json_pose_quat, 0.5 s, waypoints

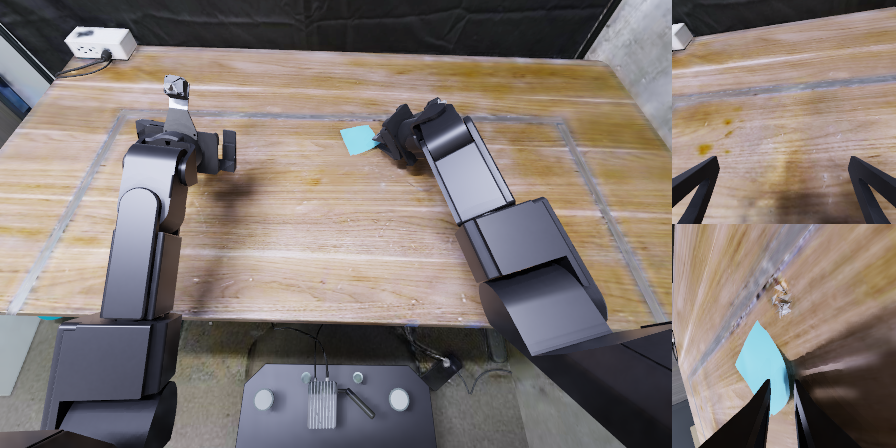R 696 -73 18, 52 49 -69, -38 -60 -71, 18. L 617 266 95, 85 8 -51, 0 -99 -15, 99. Base. Camera 217 27 492, 49 -1 -87, 1 -100 2
{"right": {"position": [0.696, -0.073, 0.018], "rotation": [0.344, -0.874, 0.290, -0.186], "gripper": 0.018}, "left": {"position": [0.617, 0.266, 0.095], "rotation": [0.065, -0.869, 0.036, -0.489], "gripper": 0.099}, "base": [0.000, 0.000, 0.000]}

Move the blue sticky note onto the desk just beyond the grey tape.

{"right": {"position": [0.697, -0.073, 0.020], "rotation": [0.344, -0.874, 0.289, -0.186], "gripper": 0.000}, "left": {"rotation": [0.065, -0.869, 0.036, -0.488]}}
